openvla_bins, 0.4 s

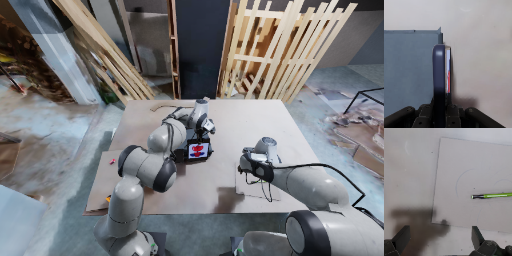R 365 300 990, -1 67 74, 100 3 -1, 88. L 51 103 1093, -1 73 68, 13 68 -72, 14. Camera 1109, 2 -67 -74

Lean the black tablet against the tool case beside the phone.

128 128 128 128 128 128 255 128 132 132 128 128 128 1
